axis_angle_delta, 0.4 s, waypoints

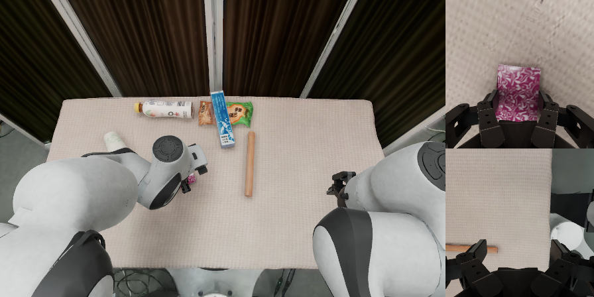R 331 -242 308, 2 0 -100, -100 -1 -2, 85. L 475 150 19, 9 5 -100, -88 -47 -10, 52. Camera 214 4 914, 39 1 -92, 6 -100 1

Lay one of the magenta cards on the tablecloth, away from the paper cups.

left position: -5.7 -9.3 2.4; gripper: 4.6
